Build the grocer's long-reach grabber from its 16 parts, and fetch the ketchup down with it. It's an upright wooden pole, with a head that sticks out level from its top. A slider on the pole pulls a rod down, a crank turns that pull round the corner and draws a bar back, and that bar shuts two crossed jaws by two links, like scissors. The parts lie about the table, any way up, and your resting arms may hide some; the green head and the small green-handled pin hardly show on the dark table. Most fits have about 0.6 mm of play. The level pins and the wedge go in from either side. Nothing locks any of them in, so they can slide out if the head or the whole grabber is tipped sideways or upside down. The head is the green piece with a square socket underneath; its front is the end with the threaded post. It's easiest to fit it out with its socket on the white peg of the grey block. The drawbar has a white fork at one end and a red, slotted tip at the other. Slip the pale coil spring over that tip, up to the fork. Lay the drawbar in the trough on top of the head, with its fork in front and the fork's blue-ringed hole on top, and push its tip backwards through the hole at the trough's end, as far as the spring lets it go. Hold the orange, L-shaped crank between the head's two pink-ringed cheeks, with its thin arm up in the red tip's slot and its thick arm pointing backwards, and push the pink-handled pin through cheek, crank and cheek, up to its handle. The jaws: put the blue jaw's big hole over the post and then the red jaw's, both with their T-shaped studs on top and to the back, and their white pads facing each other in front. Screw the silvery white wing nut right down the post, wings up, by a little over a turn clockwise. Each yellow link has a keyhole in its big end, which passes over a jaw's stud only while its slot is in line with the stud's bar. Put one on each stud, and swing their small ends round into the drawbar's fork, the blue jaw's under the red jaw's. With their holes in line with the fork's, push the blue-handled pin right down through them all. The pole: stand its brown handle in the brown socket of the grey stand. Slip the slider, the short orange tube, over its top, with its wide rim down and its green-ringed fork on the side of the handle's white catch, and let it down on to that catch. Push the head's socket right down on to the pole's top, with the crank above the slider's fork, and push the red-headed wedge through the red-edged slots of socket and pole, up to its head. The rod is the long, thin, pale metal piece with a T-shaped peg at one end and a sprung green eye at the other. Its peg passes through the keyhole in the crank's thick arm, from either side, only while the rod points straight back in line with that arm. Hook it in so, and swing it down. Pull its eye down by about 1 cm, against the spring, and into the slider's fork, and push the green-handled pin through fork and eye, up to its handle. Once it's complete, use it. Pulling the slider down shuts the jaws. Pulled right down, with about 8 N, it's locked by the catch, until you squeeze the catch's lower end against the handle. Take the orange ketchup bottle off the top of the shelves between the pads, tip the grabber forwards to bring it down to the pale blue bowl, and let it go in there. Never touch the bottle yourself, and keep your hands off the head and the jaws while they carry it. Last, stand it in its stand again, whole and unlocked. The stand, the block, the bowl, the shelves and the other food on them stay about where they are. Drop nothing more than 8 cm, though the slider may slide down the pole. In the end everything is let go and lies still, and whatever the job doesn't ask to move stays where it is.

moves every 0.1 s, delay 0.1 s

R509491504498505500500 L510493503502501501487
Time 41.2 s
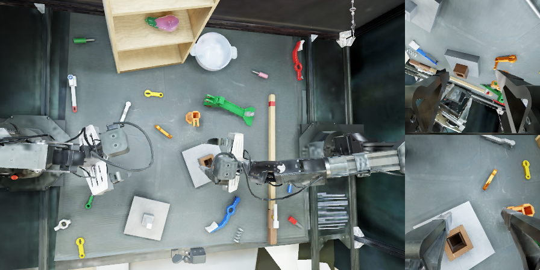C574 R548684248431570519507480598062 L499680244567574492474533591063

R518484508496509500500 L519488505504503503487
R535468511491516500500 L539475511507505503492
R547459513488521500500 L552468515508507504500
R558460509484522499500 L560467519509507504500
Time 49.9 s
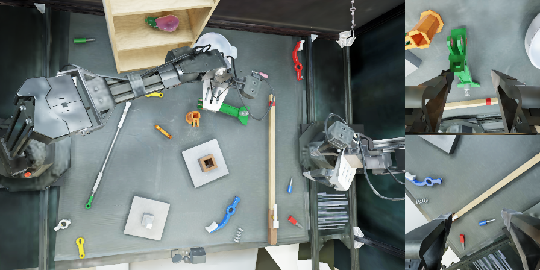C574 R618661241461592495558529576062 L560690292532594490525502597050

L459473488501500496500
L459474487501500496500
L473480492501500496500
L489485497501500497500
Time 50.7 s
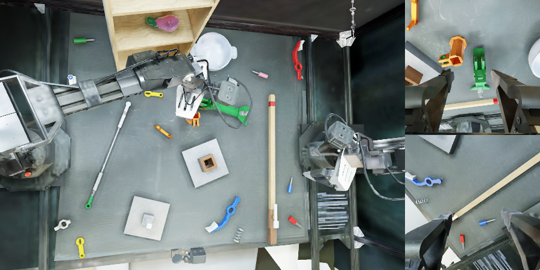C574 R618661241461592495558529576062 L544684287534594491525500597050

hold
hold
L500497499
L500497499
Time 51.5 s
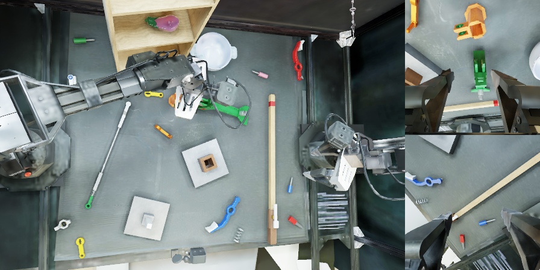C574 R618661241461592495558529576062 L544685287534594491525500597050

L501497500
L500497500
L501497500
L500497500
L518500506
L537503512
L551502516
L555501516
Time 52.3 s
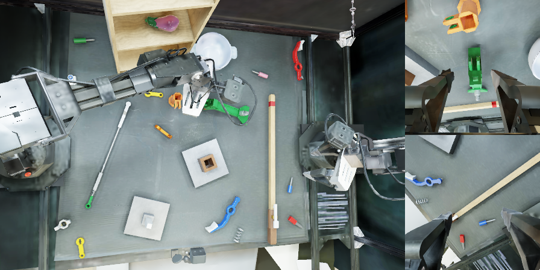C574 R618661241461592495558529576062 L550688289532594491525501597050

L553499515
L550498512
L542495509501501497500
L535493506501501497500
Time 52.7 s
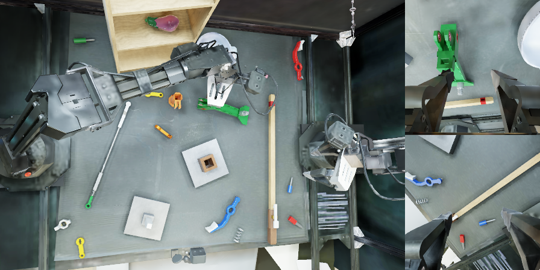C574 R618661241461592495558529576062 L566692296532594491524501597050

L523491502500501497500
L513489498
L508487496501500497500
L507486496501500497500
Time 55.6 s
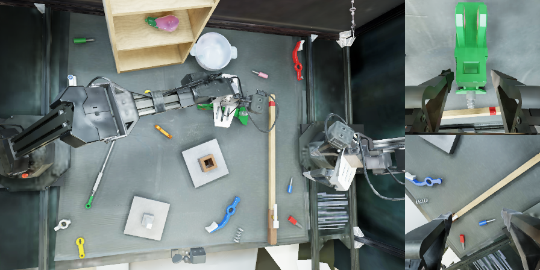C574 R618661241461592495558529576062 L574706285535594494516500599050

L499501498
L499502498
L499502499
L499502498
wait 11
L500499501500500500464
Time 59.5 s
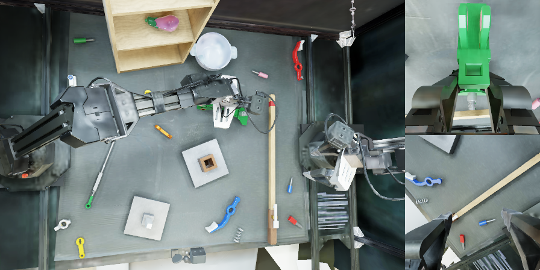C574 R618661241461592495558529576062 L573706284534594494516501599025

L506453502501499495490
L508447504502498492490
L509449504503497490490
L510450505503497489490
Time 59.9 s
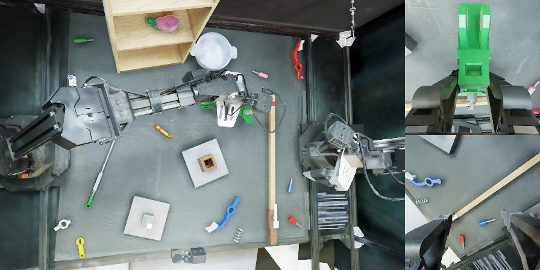C574 R618661241461592495558529576062 L573697284534594494517501599025

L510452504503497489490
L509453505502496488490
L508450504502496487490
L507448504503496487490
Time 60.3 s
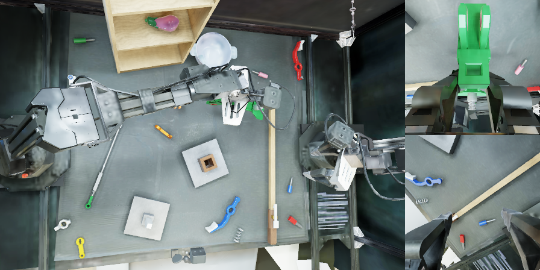C574 R618661241461592495558529576062 L575685285543590497513497599025

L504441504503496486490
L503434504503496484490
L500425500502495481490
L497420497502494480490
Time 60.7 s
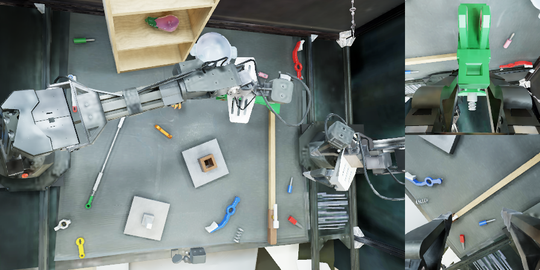C574 R618661241461592495558529576062 L577664286558582503508491599025

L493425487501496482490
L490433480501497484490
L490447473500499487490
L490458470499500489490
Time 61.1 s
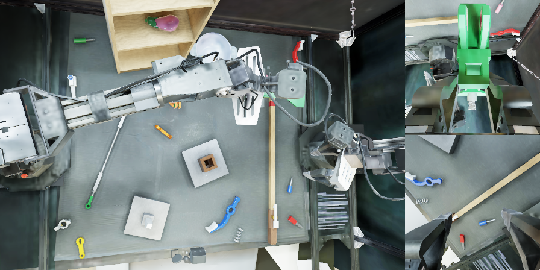C574 R618661241461592495558529576062 L575642284571570507501489599025

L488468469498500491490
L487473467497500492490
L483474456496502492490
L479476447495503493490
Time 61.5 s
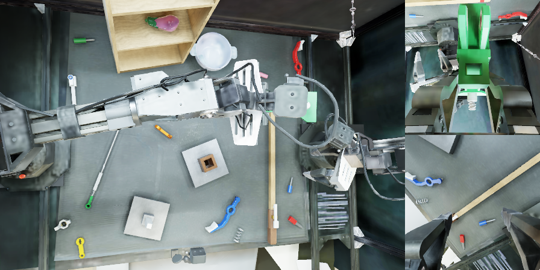C574 R618661241461592495558529576062 L571629272579561505499492600025

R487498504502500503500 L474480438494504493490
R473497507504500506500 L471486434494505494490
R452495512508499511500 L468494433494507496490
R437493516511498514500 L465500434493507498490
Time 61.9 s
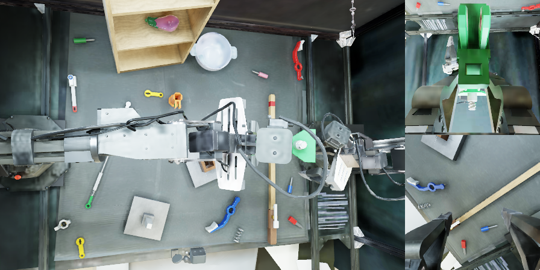C574 R614661241459591496557529577062 L564622253583555499503499600025

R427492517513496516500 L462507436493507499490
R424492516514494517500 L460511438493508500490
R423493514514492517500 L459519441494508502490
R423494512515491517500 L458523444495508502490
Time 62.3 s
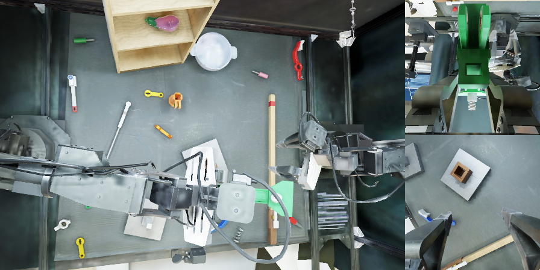C574 R591659246444583506549527583062 L551622229584553486511508599025

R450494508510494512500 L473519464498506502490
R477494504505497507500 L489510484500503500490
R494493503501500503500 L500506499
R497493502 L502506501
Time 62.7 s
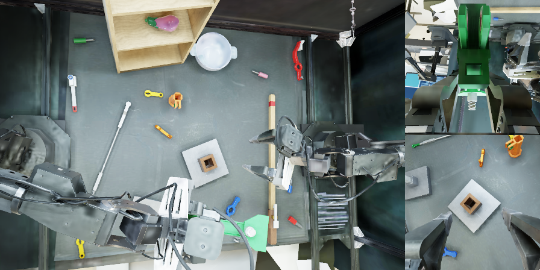C574 R572660248433573511538522590062 L540627214581554477519514597025

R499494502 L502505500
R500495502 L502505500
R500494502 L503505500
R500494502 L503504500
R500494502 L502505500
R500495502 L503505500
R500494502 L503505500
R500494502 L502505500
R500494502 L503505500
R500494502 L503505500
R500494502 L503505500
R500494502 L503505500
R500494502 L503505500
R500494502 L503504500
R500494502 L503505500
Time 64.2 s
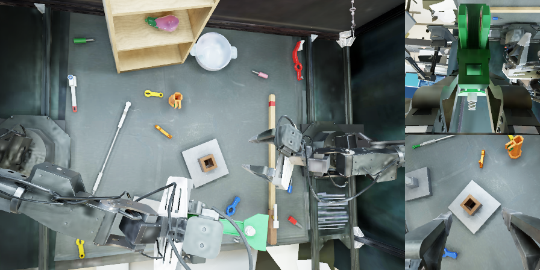C574 R571659248433573511539522590062 L540627215582553477518513597025

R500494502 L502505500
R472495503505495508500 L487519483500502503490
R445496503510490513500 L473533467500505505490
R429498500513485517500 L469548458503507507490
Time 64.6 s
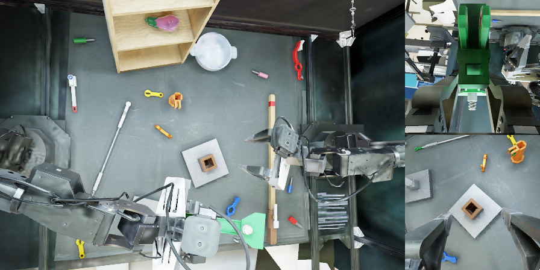C574 R566660248430570511534521592062 L538630213581555477518515597025

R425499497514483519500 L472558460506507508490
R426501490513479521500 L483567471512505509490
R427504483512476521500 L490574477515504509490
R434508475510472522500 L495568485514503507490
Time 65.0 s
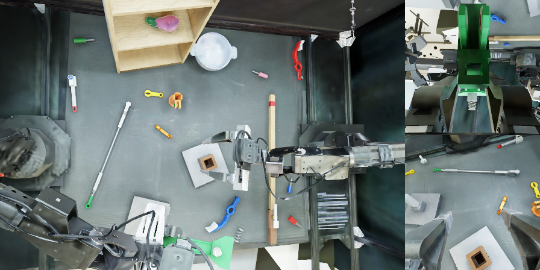C574 R540664246415553502509510599062 L529648200573563476523511597025

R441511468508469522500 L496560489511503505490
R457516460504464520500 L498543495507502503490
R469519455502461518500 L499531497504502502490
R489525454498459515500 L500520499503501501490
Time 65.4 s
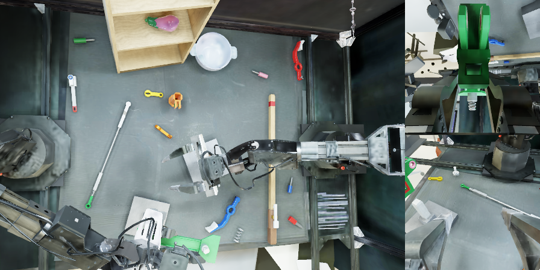C574 R520673233411534470468499595062 L528665196570569481524503597025

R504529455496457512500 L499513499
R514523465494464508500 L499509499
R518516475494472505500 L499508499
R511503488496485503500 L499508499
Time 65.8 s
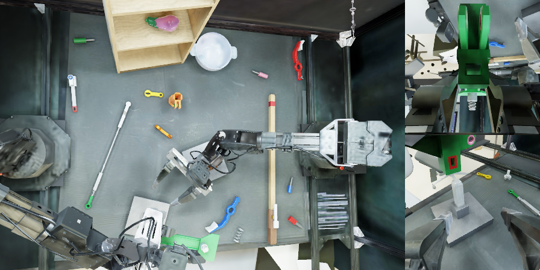C574 R521686219429524433431497572062 L528667196570569481524502597025

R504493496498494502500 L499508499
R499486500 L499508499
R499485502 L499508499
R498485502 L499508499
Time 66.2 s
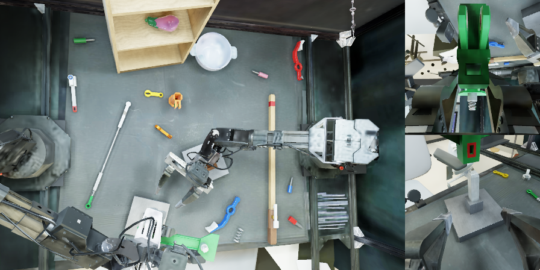C574 R524690215439521423421498562062 L528667197570569481524502597025

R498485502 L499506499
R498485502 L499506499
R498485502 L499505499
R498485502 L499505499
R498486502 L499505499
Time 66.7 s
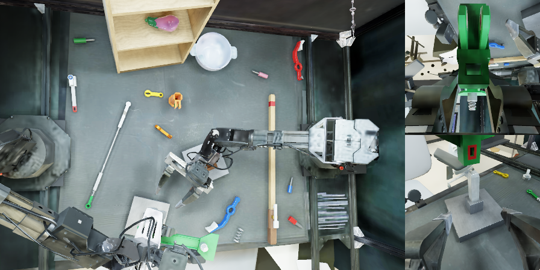C574 R524690215439521423421498562062 L528668197569570482524502597025

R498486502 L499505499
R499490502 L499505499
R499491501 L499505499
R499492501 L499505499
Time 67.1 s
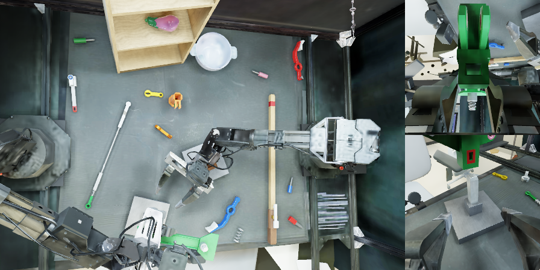C574 R524689216439521424422498562062 L528668197569570482524502597025

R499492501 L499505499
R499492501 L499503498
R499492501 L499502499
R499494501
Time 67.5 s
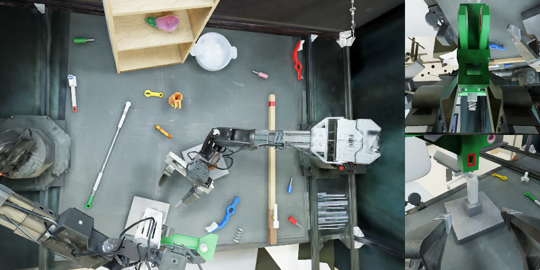C574 R524688216439520424422498562062 L528669196569570482525501597025

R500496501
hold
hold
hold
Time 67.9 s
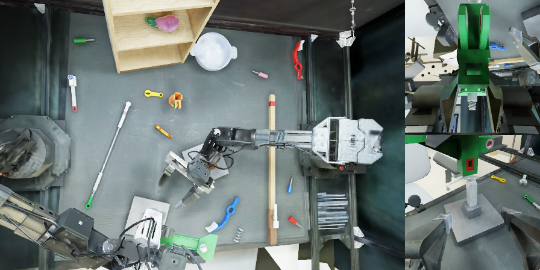C574 R523686216438520424422497562062 L528669196569570482525501597025

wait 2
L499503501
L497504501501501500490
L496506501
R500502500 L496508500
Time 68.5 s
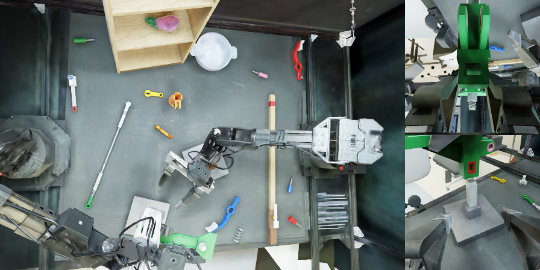C574 R523686216438520424422497562062 L527670197569571482525500597025

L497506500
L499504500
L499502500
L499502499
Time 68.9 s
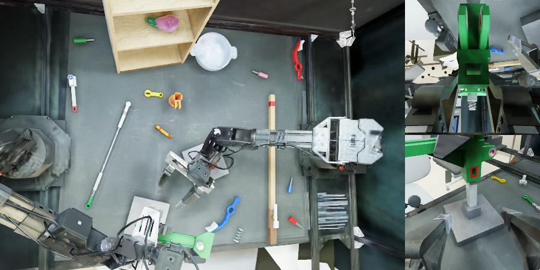C574 R523686216438520424422497562062 L527672197569570482525500597025

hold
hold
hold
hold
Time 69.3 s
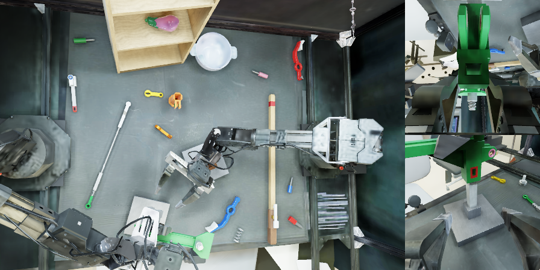C574 R523686216438520424422497562062 L527672196569570482525500597025

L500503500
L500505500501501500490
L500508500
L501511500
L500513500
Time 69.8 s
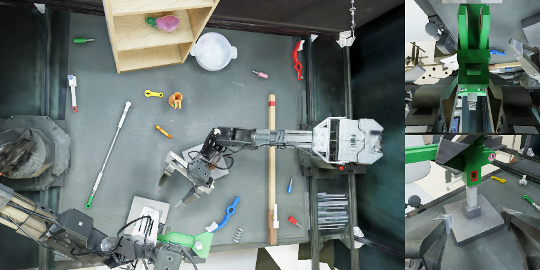C574 R523686216438520424422497562062 L527674196569571482526499597025

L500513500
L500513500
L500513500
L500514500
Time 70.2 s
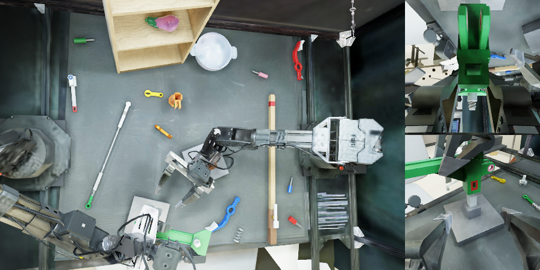C574 R523686216438520424422497562062 L527679197569571482526499596025

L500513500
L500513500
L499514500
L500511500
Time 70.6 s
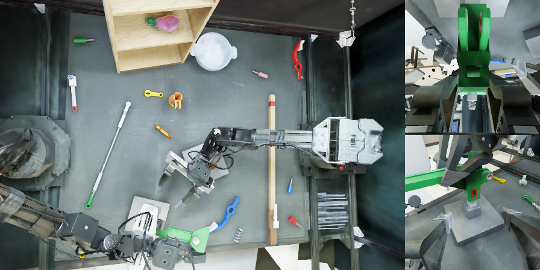C574 R523686216438520424422497562062 L527683197569570482526499597025

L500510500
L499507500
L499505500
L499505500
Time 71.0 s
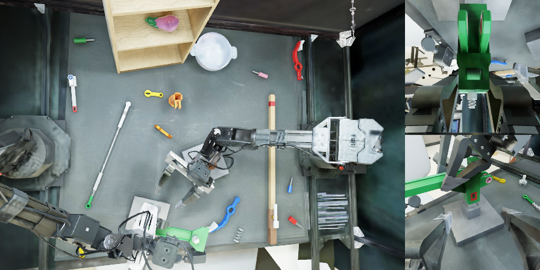C574 R523686216438520424422497562062 L527685196570569482526499597025

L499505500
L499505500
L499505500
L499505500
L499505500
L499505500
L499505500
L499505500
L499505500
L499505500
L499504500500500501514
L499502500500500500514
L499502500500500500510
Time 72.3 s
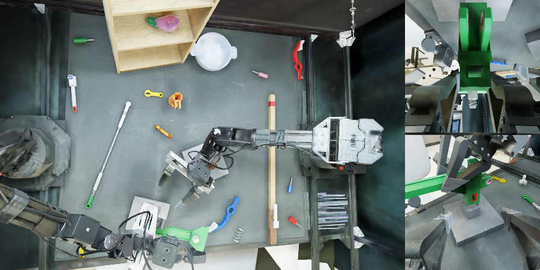C574 R523686216438520424422497562062 L527685196569570482526499596032

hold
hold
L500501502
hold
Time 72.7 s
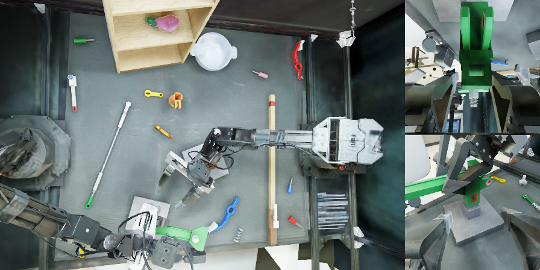C574 R523686216438520424422497562062 L527685196570569481527499596037

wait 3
R496496512502508499500 L497498502
R492493524504515498500 L495495504
R492486546507527495500 L489487505
R494481561509535492500 L484480505
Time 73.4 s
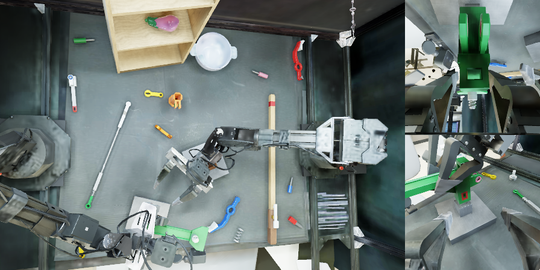C574 R522687219433522429427498568062 L526686197569570482526499597037

R505482572509540489500 L483473507498497500500
R516488574508540487500 L485469511496494500500
R531494570506537485500 L491463520492486501500
R541498566505535484500 L497458527489480502500
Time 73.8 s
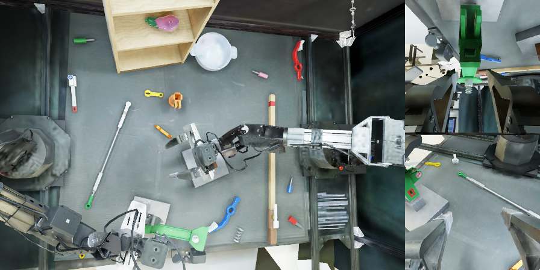C574 R523681244412539473469495595062 L520677200569570484521502598037

R551498559503533483500 L497459539488475504500
R558500553501532483500 L497460550488472505500
R564500544499530483500 L492477560493474506500
R568500538497529483500 L487494565497476507500
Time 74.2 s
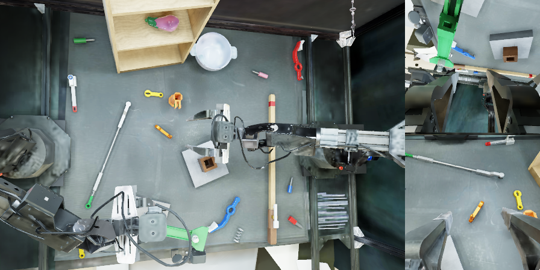C574 R539679264418557510508494600062 L516666215568573495492514599037

R572498528494527483500 L482510565501480508500
R574497520493526484500 L477521565504482510500
R576495510490524485500 L472529562506484511500
R576493501488522486500 L469532559506485511500
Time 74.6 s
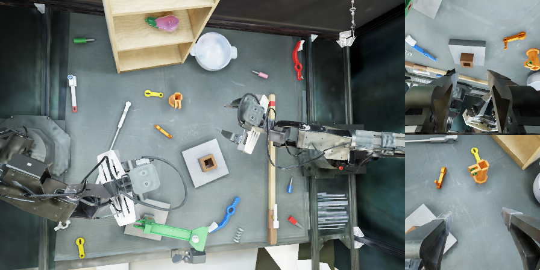C574 R564676274437572530540497592062 L509669237559580511467511594037

R573489490485519488500 L464534555506486512500
R571486483484517490500 L461535553506486512500
R567484475482514493500 L457535551505485513500
R564483469481512494500 L455535548503484514500
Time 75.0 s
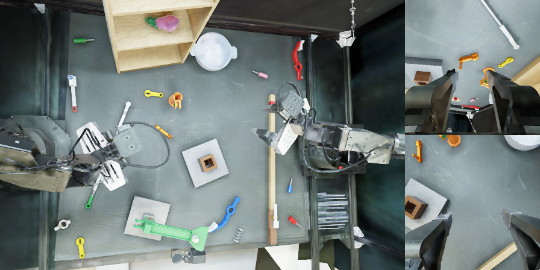C574 R589669271452583528561508579062 L495681256544586526450500587037

R561485464480509494500 L452533546500480515500
R559486461480506494500 L450532543499477515500
R548492466484503495500 L453526538495473514500
R538497472488501495500 L456522534493471512500
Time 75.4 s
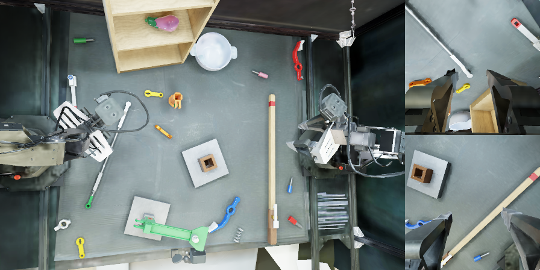C574 R608662260457589514570523568062 L480691270525591533434491575037

R520503485494499495500 L465516531490468509500
R508506494498498495500 L473510528489467507500
R502508499499499496500 L483505530488466503500
R500507500500499496500 L491499533488466499500
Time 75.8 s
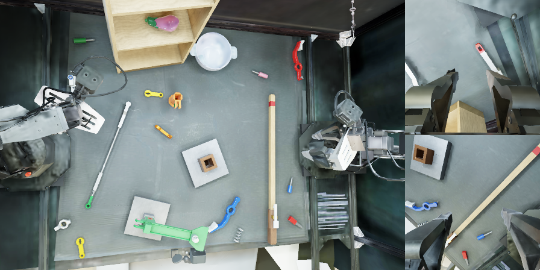C574 R617659253458591505571530564062 L465698282501597526410489543037

R500507501501499496500 L493498538488465497500
R500508502501499496500 L492498541489465495500
R499508502501499497500 L492498536492472495500
R499508502501499497500 L493498531494478496500
